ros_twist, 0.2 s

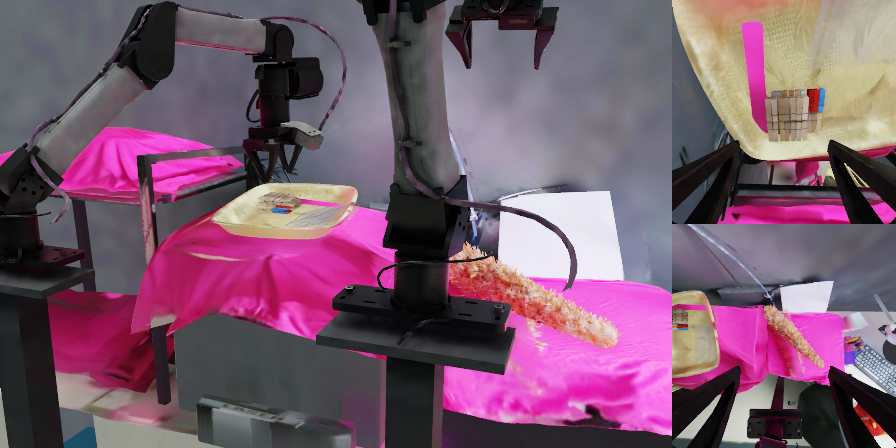R 276 -351 607, 50 1 -87, 0 -100 -1, 90. L 418 83 405, 3 -1 -100, -100 1 -3, 90. Camera -684 -475 591, 90 36 -23, 37 -93 0

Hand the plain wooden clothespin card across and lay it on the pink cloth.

right_twist: {linear: {x: 0.000, y: 0.000, z: 0.000}, angular: {x: 0.00, y: 0.00, z: 0.00}}
right_gripper: {position: 0.090}
left_twist: {linear: {x: 0.000, y: 0.000, z: 0.000}, angular: {x: 0.00, y: 0.00, z: 0.02}}
left_gripper: {position: 0.090}
